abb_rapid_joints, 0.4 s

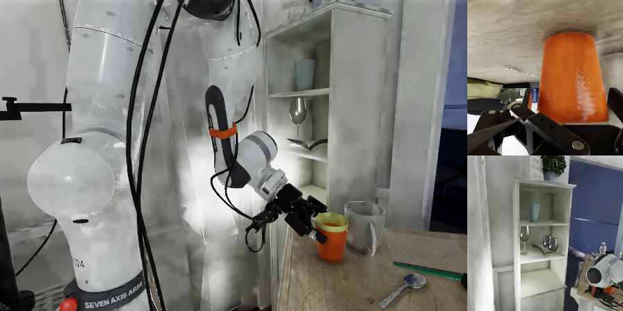R joints -18 15 26 -143 -90 115 155, 472 -117 62, 27 -82 -51, 95 31 0, 89. Camera -18 -439 388, 53 82 -20, 83 -55 -5
MoveAbsJ [-17.8,15.0,26.1,-143.4,-89.8,115.4,155.1], vmax, fine, tool0;
g_MoveTo 89.0;

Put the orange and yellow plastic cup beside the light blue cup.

MoveAbsJ [-17.8,14.6,26.1,-143.6,-89.8,115.3,154.9], vmax, fine, tool0;
